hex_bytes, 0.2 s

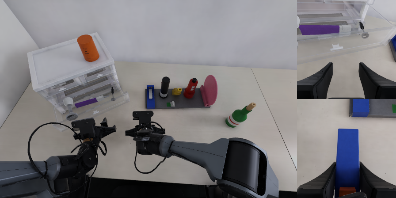R -11 641 236, -2 87 50, 100 0 3, 34. L -212 590 249, -8 53 84, 98 -11 17, 46. Camera 709, 1 85 53, 100 -1 0

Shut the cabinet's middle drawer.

800800800800800800FFF82A7CB82382C822876894
